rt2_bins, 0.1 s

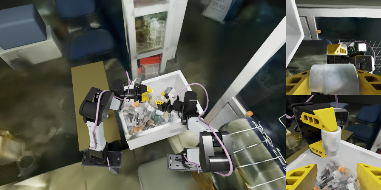R 303 -73 483, 53 81 -25, 84 -55 1, 53. L 328 -14 483, 7 -100 -1, 3 0 100, 50. Camera -157 3 1281, 51 2 -86, 4 -100 0

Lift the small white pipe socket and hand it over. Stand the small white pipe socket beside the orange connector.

0 128 128 128 128 128 128 112 128 128 128 128 128 127 137
